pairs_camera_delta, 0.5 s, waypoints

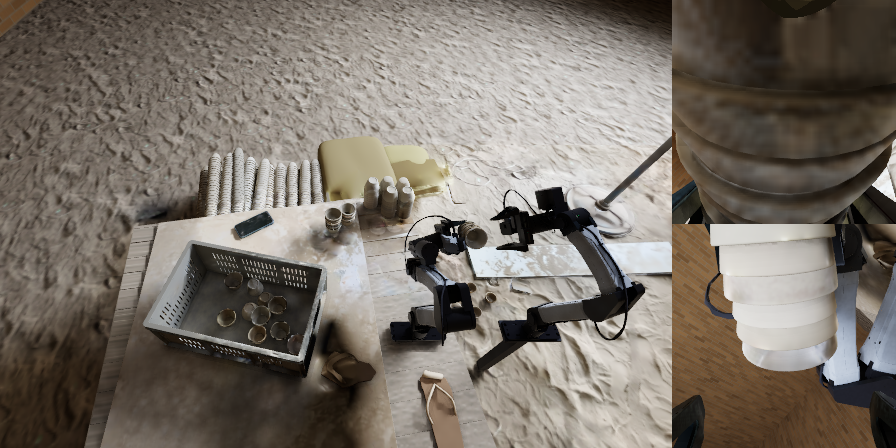R 501 29 1063, -97 24 4, 24 96 11, 91. L 437 27 1163, 95 -30 9, 29 95 15, 69. Camera 1255, 2 -59 -81

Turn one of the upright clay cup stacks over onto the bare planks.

R: position x=+0 y=+0 z=+0 rotation rx=+0.0 ry=-0.1 rz=+0.0 grip=-1 | L: position x=+0 y=-8 z=-8 rotation rx=+1.3 ry=+0.2 rz=-2.1 grip=-2
